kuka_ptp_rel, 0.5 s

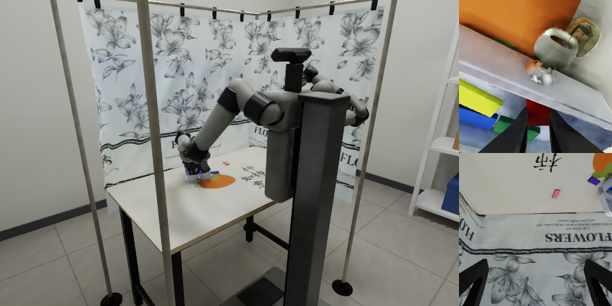R joints 52 80 114 -136 24 -68 -91, 274 -252 349, 55 4 -83, 0 100 5, 89. L joints -25 25 -28 -88 -77 -61 -70, 487 113 19, 16 0 -99, -4 100 -1, 19. Camera -625 811 618, 72 -61 -34, -65 -76 0

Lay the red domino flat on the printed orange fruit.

L: PTP_REL {A1 -2.48, A2 3.71, A3 -0.64, A4 -5.24, A5 12.11, A6 1.06, A7 -8.61}
L: GRIP(10.2)
